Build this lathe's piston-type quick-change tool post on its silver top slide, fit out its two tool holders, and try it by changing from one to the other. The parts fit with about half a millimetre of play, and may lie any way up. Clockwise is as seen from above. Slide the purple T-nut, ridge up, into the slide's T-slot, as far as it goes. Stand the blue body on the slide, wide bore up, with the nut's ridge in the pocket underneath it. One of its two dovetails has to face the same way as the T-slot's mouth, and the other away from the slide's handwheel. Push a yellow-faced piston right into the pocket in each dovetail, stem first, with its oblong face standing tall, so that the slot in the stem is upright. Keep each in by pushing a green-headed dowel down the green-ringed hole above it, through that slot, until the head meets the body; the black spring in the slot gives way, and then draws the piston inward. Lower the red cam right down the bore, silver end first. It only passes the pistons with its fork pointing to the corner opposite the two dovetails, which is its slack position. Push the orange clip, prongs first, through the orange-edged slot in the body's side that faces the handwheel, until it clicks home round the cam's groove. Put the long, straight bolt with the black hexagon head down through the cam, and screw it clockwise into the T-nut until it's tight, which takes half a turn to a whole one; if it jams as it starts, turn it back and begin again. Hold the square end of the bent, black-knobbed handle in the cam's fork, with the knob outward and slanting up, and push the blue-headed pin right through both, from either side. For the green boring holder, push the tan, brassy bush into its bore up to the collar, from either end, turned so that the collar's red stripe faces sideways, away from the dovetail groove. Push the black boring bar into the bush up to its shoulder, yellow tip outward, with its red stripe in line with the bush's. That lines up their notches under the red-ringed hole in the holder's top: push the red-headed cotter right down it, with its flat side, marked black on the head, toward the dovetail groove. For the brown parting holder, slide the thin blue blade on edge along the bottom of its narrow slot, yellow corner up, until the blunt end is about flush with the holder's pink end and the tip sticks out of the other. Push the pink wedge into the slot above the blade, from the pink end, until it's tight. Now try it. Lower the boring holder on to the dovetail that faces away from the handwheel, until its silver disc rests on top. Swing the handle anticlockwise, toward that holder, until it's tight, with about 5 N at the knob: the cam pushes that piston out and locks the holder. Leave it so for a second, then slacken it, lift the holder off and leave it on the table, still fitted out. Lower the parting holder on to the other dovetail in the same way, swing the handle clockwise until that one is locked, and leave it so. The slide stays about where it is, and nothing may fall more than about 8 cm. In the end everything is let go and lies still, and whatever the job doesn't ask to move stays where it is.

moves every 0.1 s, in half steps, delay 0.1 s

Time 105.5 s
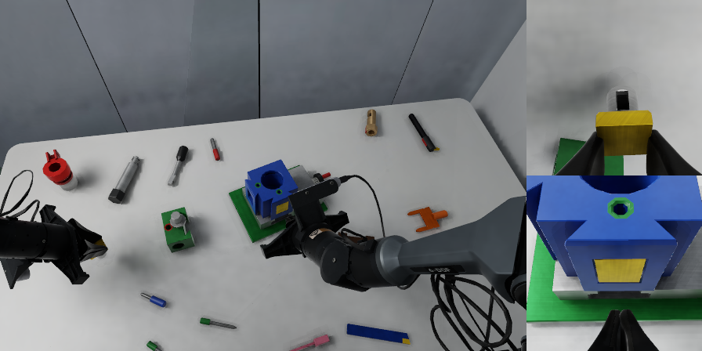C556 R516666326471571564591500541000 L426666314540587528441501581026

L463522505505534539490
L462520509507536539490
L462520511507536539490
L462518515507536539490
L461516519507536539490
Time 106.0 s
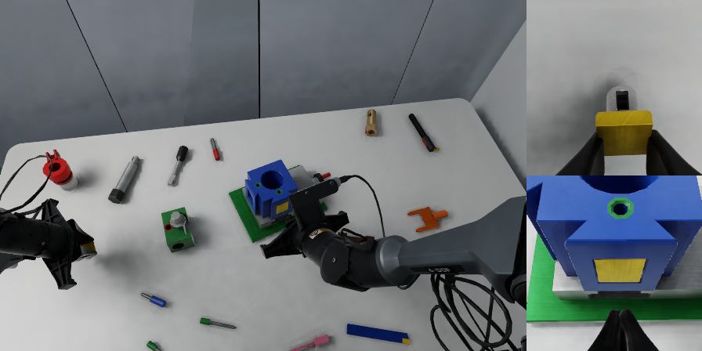C556 R516666326471571564591500541000 L420669314525594523461487591026

L463514523507538539490
L464512526509538538490
L466508530509538538490
L467506534511538538490
L471504538511540538490
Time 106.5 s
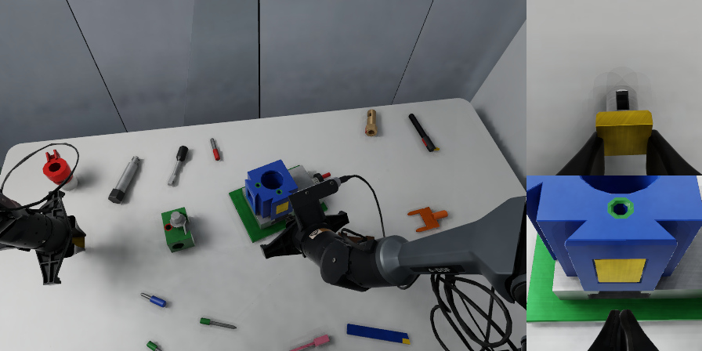C556 R516666326471571564591500541000 L414671317507597524488477597026

L472502541511540536490
L476498543514540534490
L480498546514540534490
L485496550514542534490
L489494553514542534490
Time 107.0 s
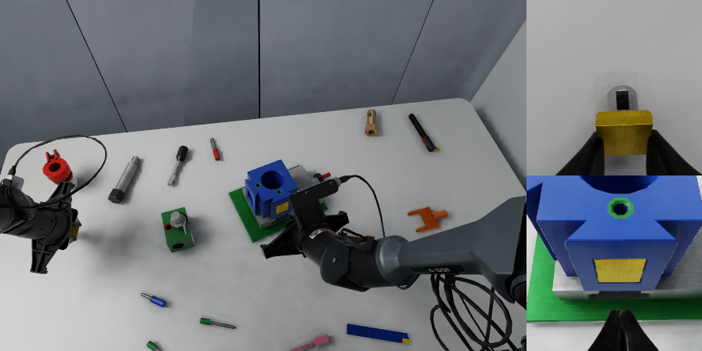C556 R516666326471571564591500541000 L409671324493595530519471594026

L493494556516542532490
L497492556516542532490
L505492557518544531490
L510490560518544529490
L516490561519544527490
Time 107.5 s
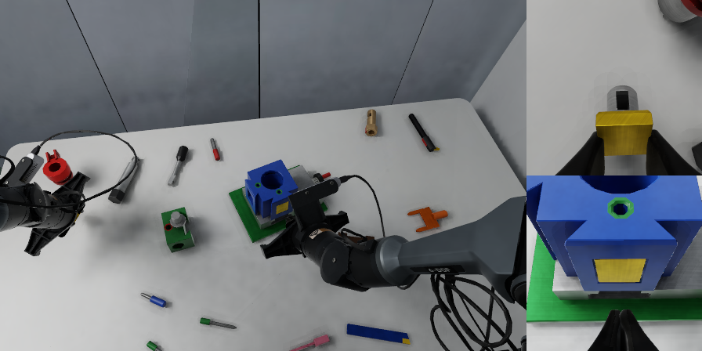C556 R516666326471571564591500541000 L408670332485590541549471582026

L522488559519544527490
L529486558519546527490
L535486559519546525490
L541486558521548523490
L545486556521548521490
